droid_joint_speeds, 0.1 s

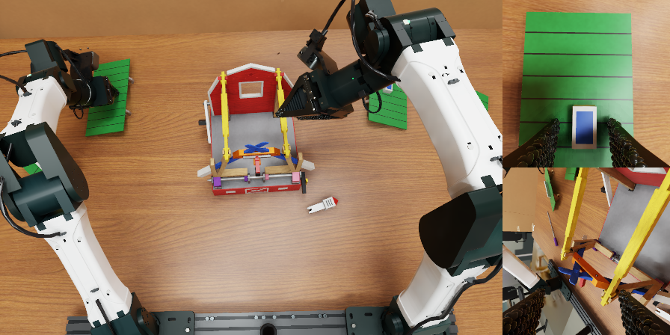R joints 13 114 112 -81 -48 -5, 365 -46 258, -8 74 -67, 30 -62 -72, 60. L joints 20 144 115 -35 19 11, 561 400 33, 51 -17 -85, 2 -98 21, 41. Camera 67 33 789, 35 0 -94, -2 -100 0

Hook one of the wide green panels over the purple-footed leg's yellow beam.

[0.00, 0.00, 0.00, 0.00, 0.00, 0.00, 0.39, 0.00, 0.01, 0.02, 0.07, -0.01, -0.03, 0.94]
